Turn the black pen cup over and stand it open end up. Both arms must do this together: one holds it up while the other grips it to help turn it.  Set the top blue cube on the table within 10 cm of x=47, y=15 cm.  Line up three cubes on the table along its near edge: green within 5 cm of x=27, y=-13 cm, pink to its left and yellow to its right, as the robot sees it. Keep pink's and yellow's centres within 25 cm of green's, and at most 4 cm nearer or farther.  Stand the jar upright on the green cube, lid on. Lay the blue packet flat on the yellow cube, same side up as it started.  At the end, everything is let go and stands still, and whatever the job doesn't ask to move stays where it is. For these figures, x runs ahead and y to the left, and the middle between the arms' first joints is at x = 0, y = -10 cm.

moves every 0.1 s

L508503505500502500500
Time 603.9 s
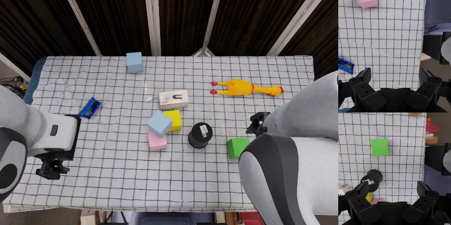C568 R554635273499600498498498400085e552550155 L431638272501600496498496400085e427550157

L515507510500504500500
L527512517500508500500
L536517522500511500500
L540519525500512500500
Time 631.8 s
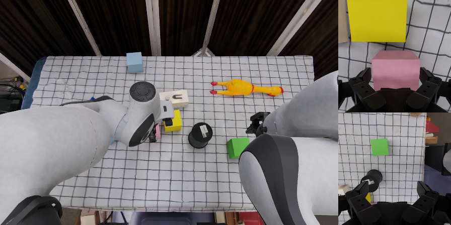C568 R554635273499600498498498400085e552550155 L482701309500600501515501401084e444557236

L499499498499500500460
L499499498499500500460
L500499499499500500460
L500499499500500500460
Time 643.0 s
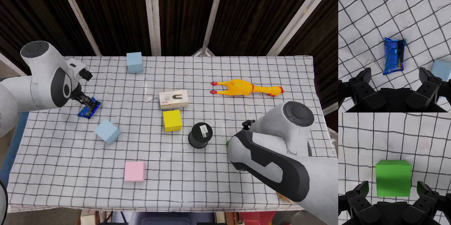C568 R572689288499600499506499400085e557544208 L410689334498600500586501449085e424557240

L502512507
L503512506
L502511506
L501509505
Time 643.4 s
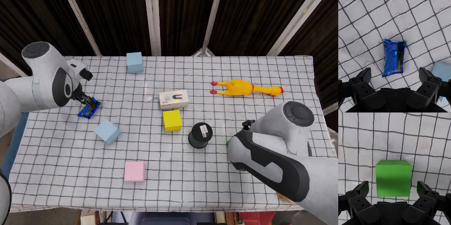C568 R572689288499600499506499400085e557544208 L411691334500600500587500451085e424558241

L501505504
L501501503
L501498501
L500497500
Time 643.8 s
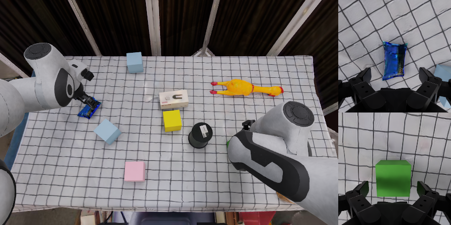C568 R572689288499600499506499400085e557544208 L411693336500600500587500450085e424559243

L500498499
L500498498
L500498498
L500498498
L500498498
L500498498
L501498498
L501499498
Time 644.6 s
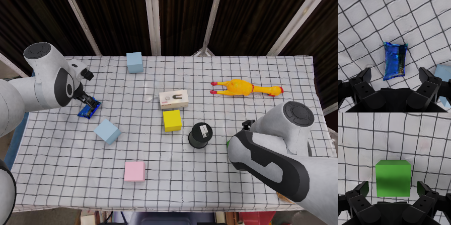C568 R572689288499600499506499400085e557544208 L411693336500600501586500450085e424559243

L501499498
L501500497
L500500497
L500500497
L500500497
L500500498
hold
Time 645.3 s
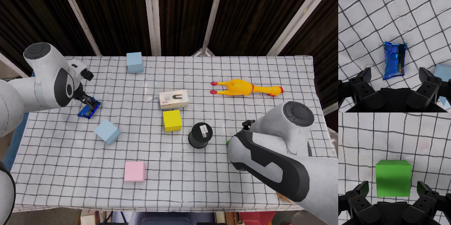C568 R572689288499600499506499400085e557544209 L411692336500600501586500450085e424559242

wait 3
R500505500
R500511500
R500517500
R500523500
R500521501
